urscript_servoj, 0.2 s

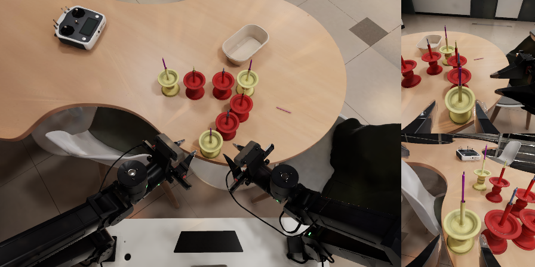R joints 45 65 10 44 2 -4, 244 -70 133, 70 67 -23, 70 -71 4, 39. L joints -50 53 20 22 -4 2, 237 54 188, 68 -69 -24, -71 -70 -1, 40. Camera -43 12 902, 41 1 -91, -1 -100 -1
servoj([0.7919, 1.1378, 0.1663, 0.7641, 0.0310, -0.0699]) # right
rq_move(142) # right
servoj([-0.8764, 0.9243, 0.3450, 0.3833, -0.0657, 0.0350]) # left
rq_move(140) # left

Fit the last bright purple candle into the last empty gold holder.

servoj([0.7950, 1.1334, 0.1665, 0.7402, 0.0384, -0.0628]) # right
rq_move(139) # right
rq_move(139) # left
